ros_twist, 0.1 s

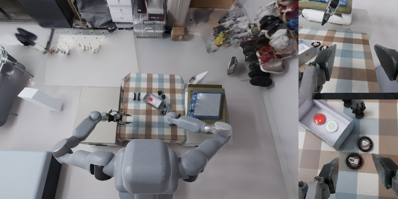R 468 -156 173, 49 8 -87, 17 -98 0, 53. L 337 148 272, 3 -96 -26, -100 -5 8, 57. Camera 63 1 1528, 34 0 -94, 3 -100 1

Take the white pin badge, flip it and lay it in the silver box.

finished: true
